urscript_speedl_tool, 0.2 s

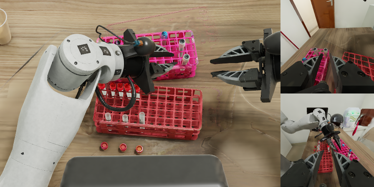R 139 631 374, -89 42 17, 18 0 98, 30. L 61 731 458, 76 53 37, 33 17 -93, 25. Camera 859, -1 89 45, 100 1 0

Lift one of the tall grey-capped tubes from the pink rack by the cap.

speedl(in_tool([0.000, 0.000, 0.000, 0.00, 0.00, 0.00]), a=5) # right
rq_move(161) # right
speedl(in_tool([-0.003, -0.001, 0.063, 0.00, 0.00, 0.00]), a=5) # left
rq_move(174) # left
